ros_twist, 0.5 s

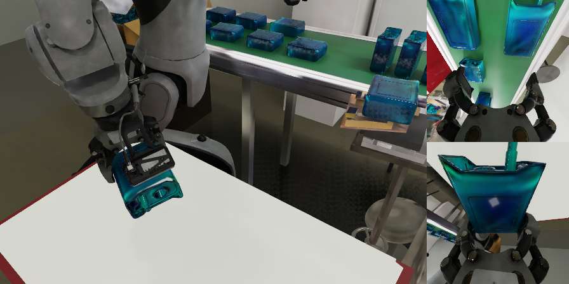R 145 -561 120, 3 19 -98, -69 -70 -16, 102. L 295 430 137, -7 -11 -99, 27 95 -12, 120. Camera 437 -924 501, -29 74 -61, 94 33 -5

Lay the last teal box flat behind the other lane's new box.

right_twist: {linear: {x: 0.022, y: 0.132, z: 0.047}, angular: {x: 0.48, y: -0.10, z: 0.02}}
right_gripper: {position: 0.061}
left_twist: {linear: {x: 0.008, y: -0.133, z: 0.040}, angular: {x: -0.28, y: 0.21, z: 0.12}}
left_gripper: {position: 0.121}
